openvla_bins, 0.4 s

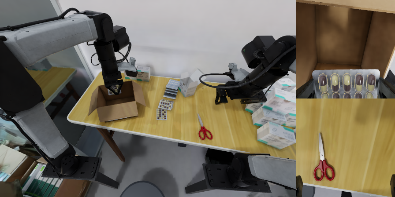R 318 11 468, 2 46 89, 100 -1 -2, 97. L -141 -52 524, 1 66 75, 32 71 -63, 69. Camera 531, -3 -65 -76

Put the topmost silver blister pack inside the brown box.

128 128 128 128 128 128 255 101 149 155 129 142 144 168
